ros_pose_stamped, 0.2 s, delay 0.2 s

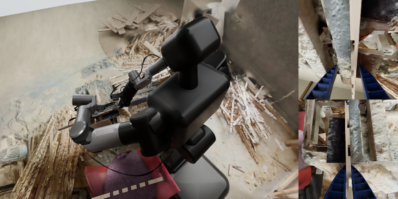R 391 150 51, 18 54 -82, 95 -32 0, 9. L 479 371 57, 25 19 -95, -93 32 -19, 49. Camera -149 340 1017, 39 -35 -85, -67 -74 0
right_pose: {position: {x: 0.3914, y: 0.1500, z: 0.0506}, orientation: {x: -0.776, y: -0.557, z: -0.242, w: 0.172}}
right_gripper: {position: 0.0094}
left_pose: {position: {x: 0.4790, y: 0.3713, z: 0.0567}, orientation: {x: -0.585, y: 0.795, z: -0.001, w: 0.159}}
left_gripper: {position: 0.0489}

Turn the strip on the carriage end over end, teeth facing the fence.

right_pose: {position: {x: 0.3900, y: 0.1510, z: 0.0508}, orientation: {x: -0.774, y: -0.559, z: -0.241, w: 0.173}}
right_gripper: {position: 0.0000}
left_pose: {position: {x: 0.4763, y: 0.3717, z: 0.0691}, orientation: {x: -0.586, y: 0.794, z: -0.001, w: 0.159}}
left_gripper: {position: 0.0485}
